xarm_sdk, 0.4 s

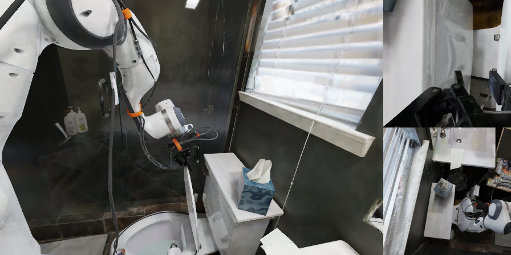R 447 -400 94, -12 -48 -87, -23 86 -45, 34. Camera -182 -355 558, 93 -2 -38, 1 -100 8
arm.set_servo_cartesian([447.3, -399.7, 93.8, -152.8, -12.2, -171.4])
arm.set_gripper_position(332)

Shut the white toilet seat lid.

arm.set_servo_cartesian([407.0, -270.0, 51.1, -150.6, -10.8, -172.8])
arm.set_gripper_position(337)
